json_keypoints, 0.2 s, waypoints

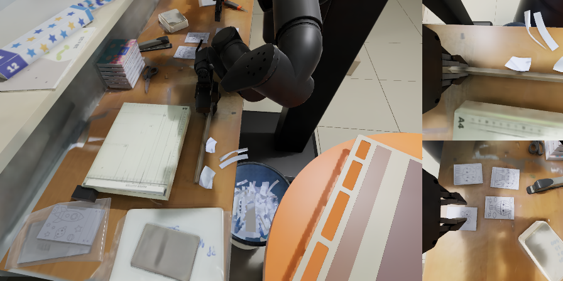R 243 -236 97, 10 11 -99, 1 -99 -11, 34. L 208 315 18, 1 0 -100, 100 9 1, 17. Camera 76 841 620, 14 -54 -83, -99 -15 -7
{"right": {"points": [230.5, -248.9, 216.0, 242.4, -208.9, 100.3, 243.2, -262.7, 94.4]}, "left": {"points": [206.2, 314.4, 137.8, 226.0, 316.3, 18.0, 189.1, 312.9, 17.6]}}

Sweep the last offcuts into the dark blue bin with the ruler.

{"right": {"points": [230.4, -249.0, 215.9, 242.3, -208.9, 100.2, 243.2, -263.0, 94.3]}, "left": {"points": [182.4, 315.1, 136.9, 200.6, 317.1, 16.9, 164.4, 313.7, 16.9]}}
